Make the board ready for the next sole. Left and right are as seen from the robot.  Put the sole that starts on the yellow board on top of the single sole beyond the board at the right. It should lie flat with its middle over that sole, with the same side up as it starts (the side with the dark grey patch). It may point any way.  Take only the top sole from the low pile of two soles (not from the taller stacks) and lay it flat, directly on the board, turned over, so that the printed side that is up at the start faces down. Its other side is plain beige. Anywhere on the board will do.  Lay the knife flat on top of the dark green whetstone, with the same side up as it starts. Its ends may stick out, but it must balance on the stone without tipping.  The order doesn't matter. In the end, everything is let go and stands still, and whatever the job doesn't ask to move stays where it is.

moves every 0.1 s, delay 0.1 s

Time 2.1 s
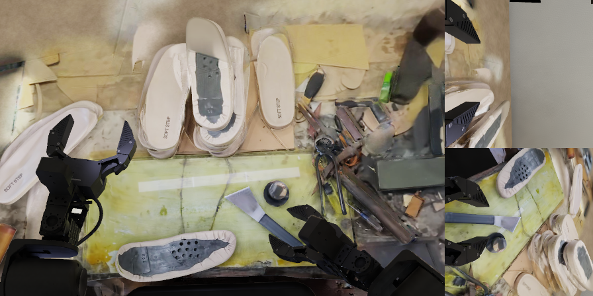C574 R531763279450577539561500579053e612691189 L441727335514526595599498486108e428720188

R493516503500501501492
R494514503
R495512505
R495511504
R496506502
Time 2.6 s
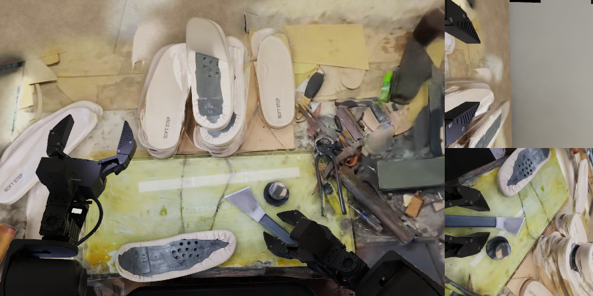C574 R529769281450577539562501579045e610694190 L441727335514526595599498486108e428720188

R498501501
hold
R499499502
hold
hold
hold
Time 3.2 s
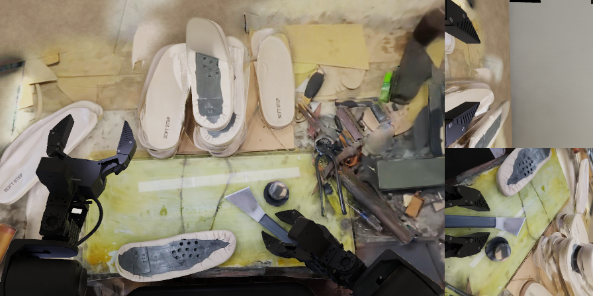C574 R528770281449577539562501579045e610695190 L441727335514526595599498486108e428720188

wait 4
R501500500501500500462
R501500500500500500462
R501501499500500500471
R501501499500500500483
R501501499500500500483
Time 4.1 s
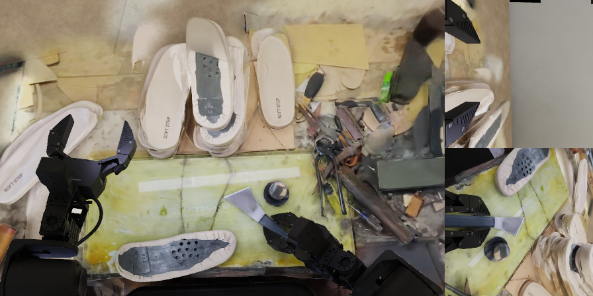C574 R528770281449576540562500579025e609695190 L441727335514526595599498486108e428720188

R501501499500500500483
R501490500
R501480500
R503461503
R505451504
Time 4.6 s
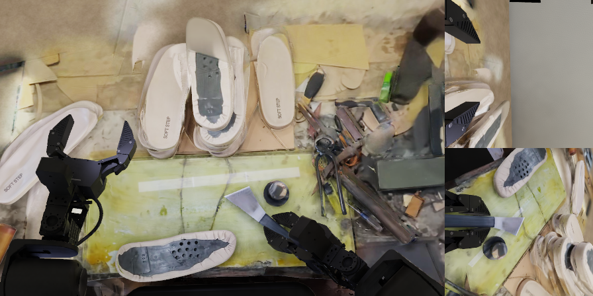C574 R528763281449577539562501578025e611693190 L441727335514526595599498486108e428720188

R518456510502496500490
R531466514502494500490
R553483520502492498490
R564493524501490499490
R575501525500490498490
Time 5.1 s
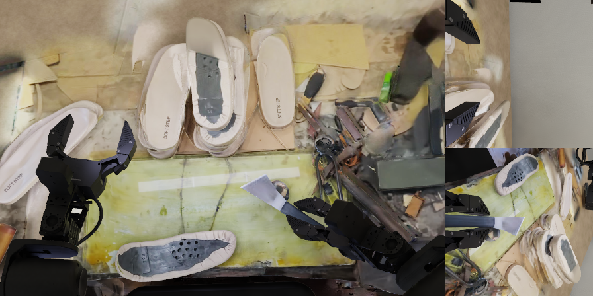C574 R545748287443575532551501586025e619684192 L441727335514526595599498486108e428720188

R575501526501490498490
R574501526501489498490
R573501526500489498490
R573499527501489498490
R572498528501489499490
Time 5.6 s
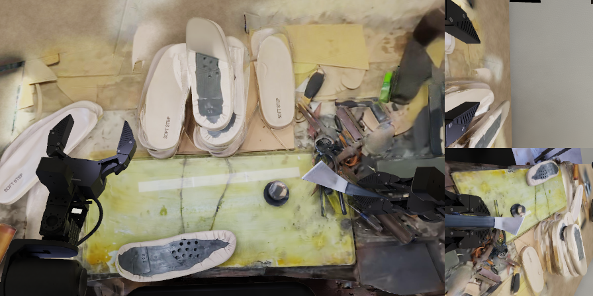C574 R580749298438576520531500595025e626675202 L441727335514526595599498486108e428720188

R569499526500490499490
R567498526501490499490
R556501523501492499490
R546504522501495499490
R525517518502497500490
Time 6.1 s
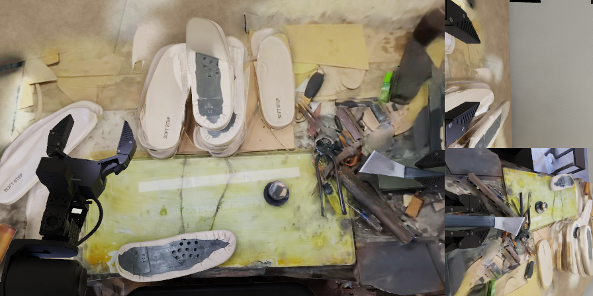C574 R608750306436577508515501599025e626675221 L441727335514526595599498486108e428720188

R511528515
R502530507
R500525505
R500517503
R499513502
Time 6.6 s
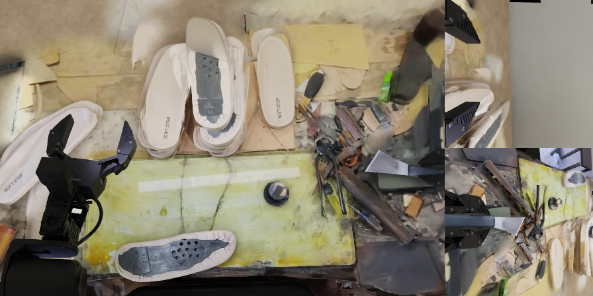C574 R613763310436577508513500599025e618686234 L441727335514526595599498486108e428720188

R500505502e496499513
Re499497508
R502499500e500497505
Re499499505
R501499501e499499505
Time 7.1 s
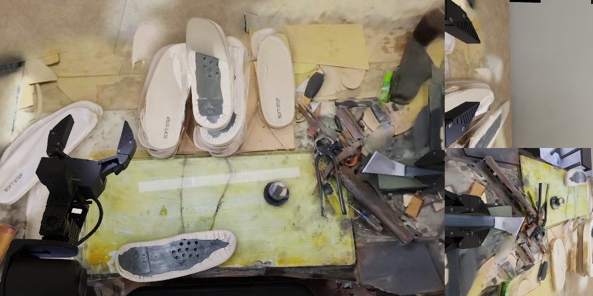C574 R612766310436576508513500599025e616687237 L441727335514526595599498486108e428720188

R501499501e499499505
R502498501e499499505
R502498501e498499505
R501499501
hold
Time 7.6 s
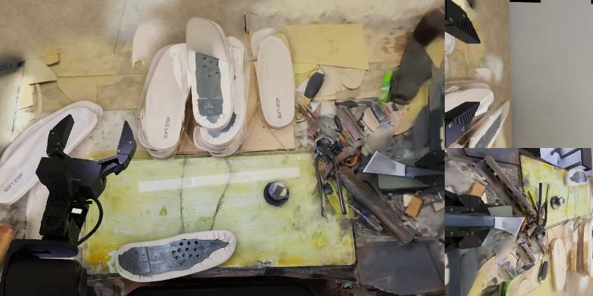C574 R613766310436577508513500599025e616686237 L441727335514526595599498486108e428720188

hold
R500498501
R500498501
Re499499505
Re499499505
Re498499505
Re498499505
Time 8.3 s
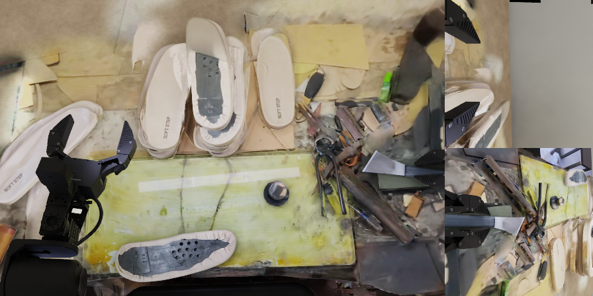C574 R612766310436576509513500599025e616686237 L441727335514526595599498486108e428720188

R501500500500499500522e498500505
R501500500500499500522e498500505
R500499501500500500519
R500500499500500500508
hold
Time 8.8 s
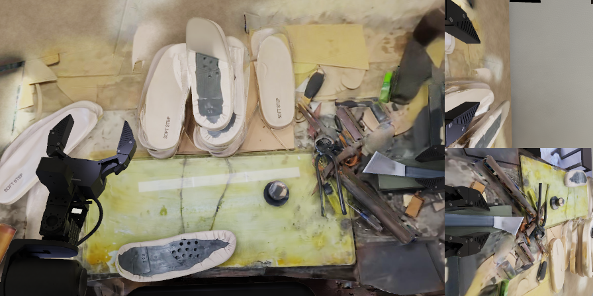C574 R612766310436576508512500599045e616686238 L441727335514526595599498486108e428720188

hold
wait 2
R502489500
R502479500
R501465499
R498456497
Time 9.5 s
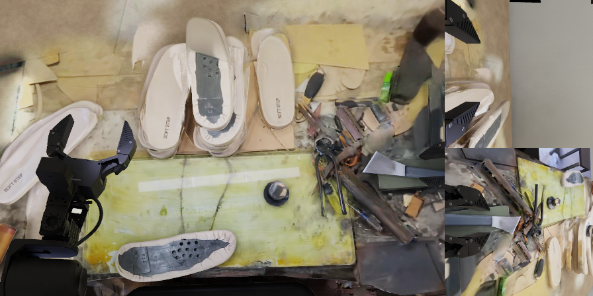C574 R613759311436576509513499599046e619682234 L441727335514526595599498486108e428720188

R488459493
R478468488
R460485479497498499540
R452496475497498499540
R464505477496497499540e507432520
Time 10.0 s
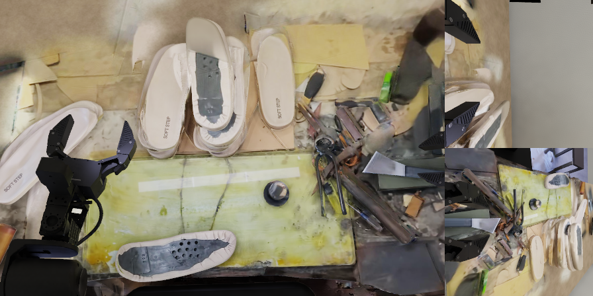C574 R602742309436576511514497599063e630662223 L441727335514526595599498486108e428720188

R454507476497498500535e498424537
R445511466496498498524
R438508464496498499514
R436503470498499500506
R434501473
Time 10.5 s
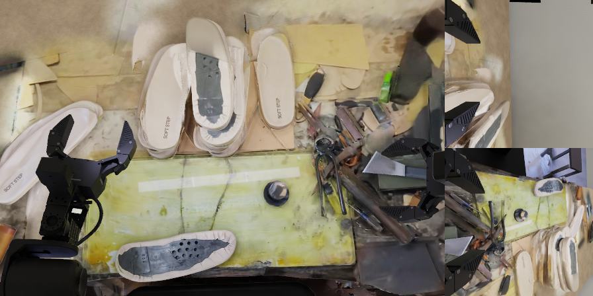C574 R572744298436576510514499599108e629635233 L441727335514526595599498486108e428720188

R434502472
R433501474
R433501474499499501500e504520497
R431500474e507536493
R432498477
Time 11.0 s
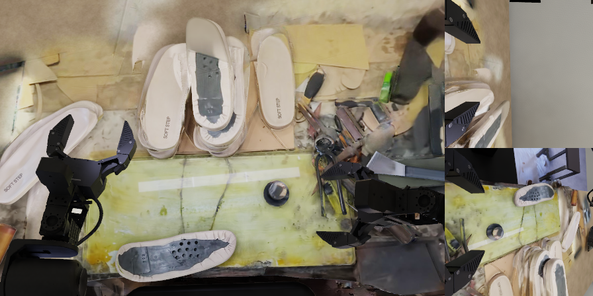C574 R544746287437577509514500599108e629635236 L441727335514526595599498486108e428720188

R457497485
R457501480499500502500
R472503487
R484501485498497501500
R499501497
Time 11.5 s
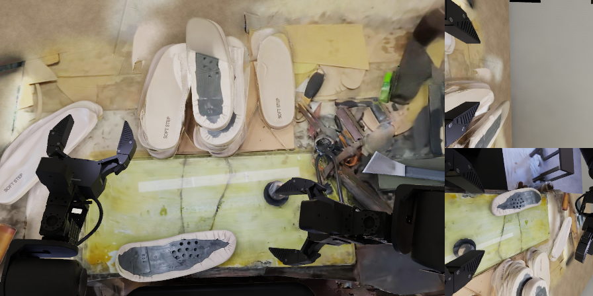C574 R523746280435575510515500599108e626641244 L441727335514526595599498486108e428720188

hold
hold
R501501500e500500500
R507502502500501499500e502500496
R514503505500503497500e504500490
R520504507501506496500e507502483
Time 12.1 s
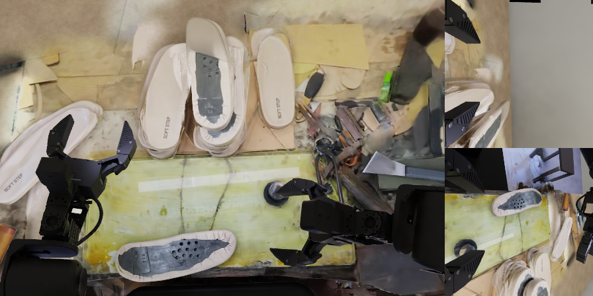C574 R525746280436576510516500599108e627641242 L441727335514526595599498486108e428720188

R522504507501507497500e509504478
R523505506500507498500e509508474
R521506505500508498500e509512472
R516506505500508499500e508518472
R507505502499507501500e506524473
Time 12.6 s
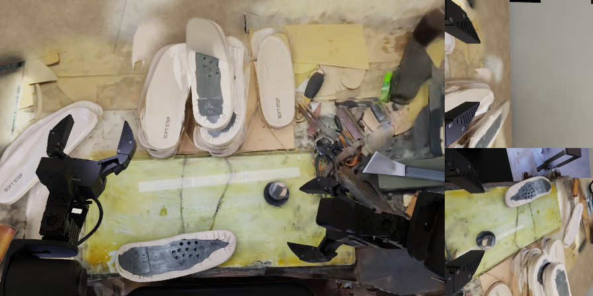C574 R536750283442579519529499596108e630647230 L441727335514526595599498486108e428720188

R497505500499506503500e503529476
R485504498499504505500e500535481
R473501497498501506500e496540487
R462500495498499506500e492542495
R452496494500496507500e488542504
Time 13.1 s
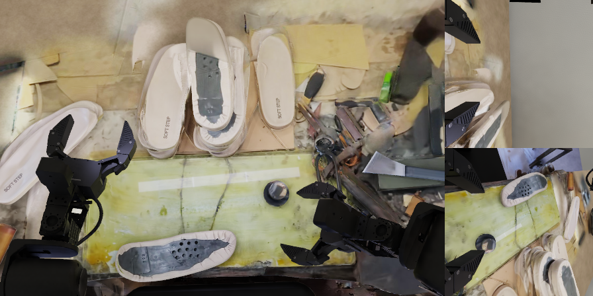C574 R531752282438576519534504594108e630661222 L441727335514526595599498486108e428720188

R445492492500493507500e485541512
R443490489500491507500e482538518
R442488488502489506500e480533524
R445488485502487504500e479528529
R449487483502486503500e478523532
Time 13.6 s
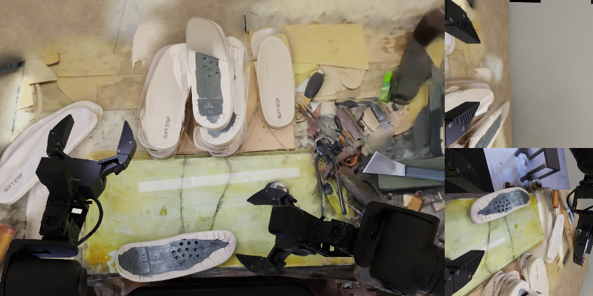C574 R502749275428569508518507598108e622680230 L441727335514526595599498486108e428720188

R456488483504486501500e478517532
R463490482504486500500e480512531
R470492483504488500500e482507528
R478495487503490499500e485504523
R485497490503492499500e488502518
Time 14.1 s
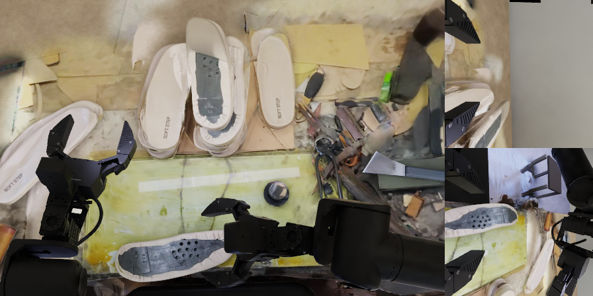C574 R486745268427569497498502600108e614686243 L441727335514526595599498486108e428720188

R491497494502495499500e493501511
R496499497e497501505
R498499498
hold
hold
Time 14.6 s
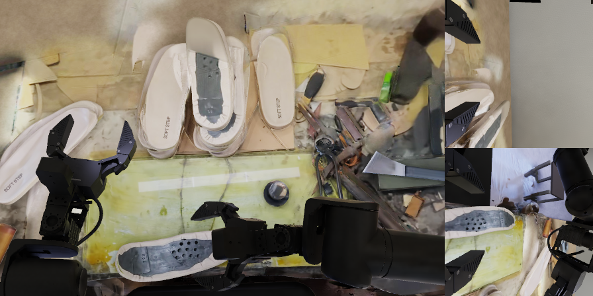C574 R483745266428570495493500600108e609688248 L441727335514526595599498486108e428720188

hold
R496508498500499499500
R491515497500498498500
R485528496500496496500
R480535495501494495500
R480536494500495495500
R482534495500495496500
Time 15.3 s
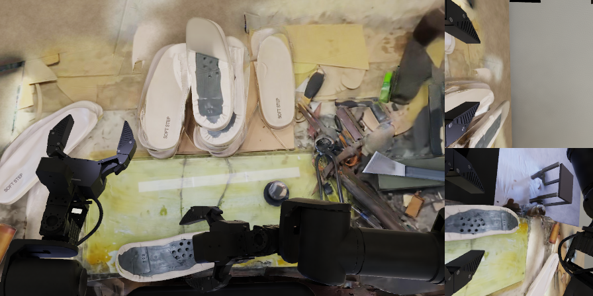C574 R477756265433574491487500599108e602693251 L441727335514526595599498486108e428720188

R488528497500497497500
R492522498500498498500
R496518499
R499518498
R500516498
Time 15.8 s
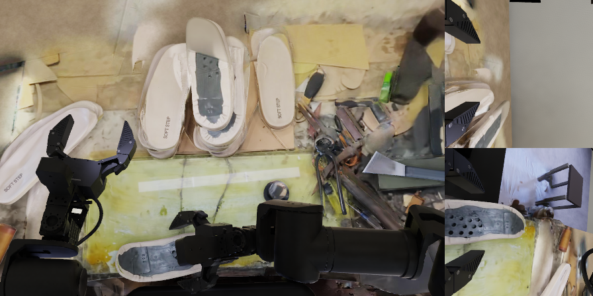C574 R472768264436576489483500599108e595697253 L441727335514526595599498486108e428720188

R500515498
R499508499
R500503498
hold
hold
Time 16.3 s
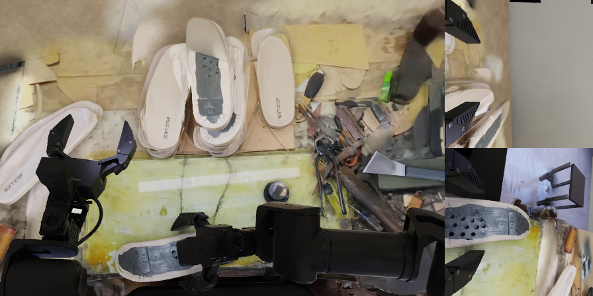C574 R472773264436576489483500599108e594698253 L441727335514526595599498486108e428720188

hold
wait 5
R500500500500500500460
R500500500500500500460
R500500500500500500464
R500500500500500500479
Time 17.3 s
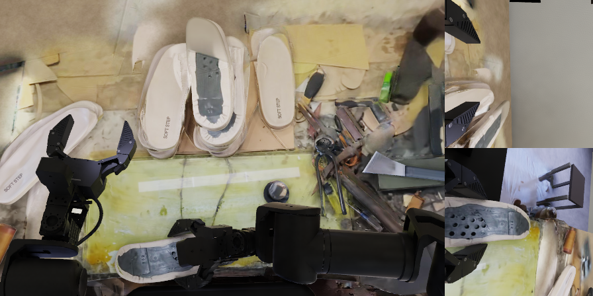C574 R472772263436576489482500598088e594698252 L441727335514526595599498486108e428720188

R500501501500500500480
R500501501500500500480
R502491501
R503481501
R510466504501505500490
R516458507501508500490
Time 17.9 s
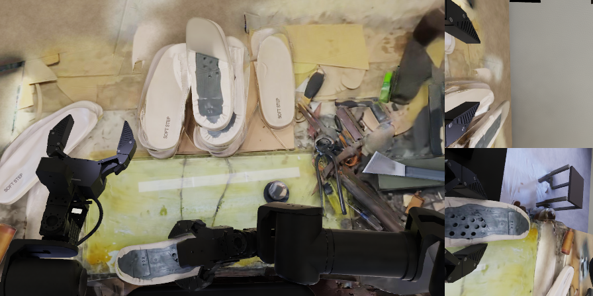C574 R474768263437576489484501599088e596697251 L441727335514526595599498486108e428720188

R527467507501516500490
R535479510501523501490
R547490506499529500490
R554493508500533500490
R557495506499534500490
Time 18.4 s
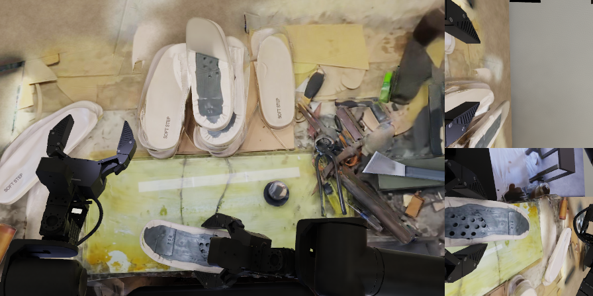C574 R491756268437576515522499597088e610693238 L441727335514526595599498486108e428720188

R556495506499534500490
R556495507499534500490
R556495505499534500490
R557496505498534500490
R555497505498533500490
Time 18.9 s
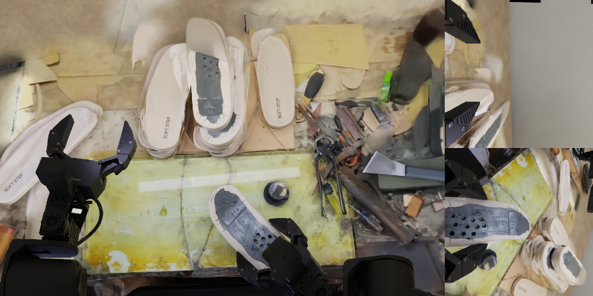C574 R522752274461576552580500560088e624681219 L441727335514526595599498486108e428720188

R549497516499530500490
R542497525499526500490
R531497546500519499490
R520497560501512500490
R508494574503506500490
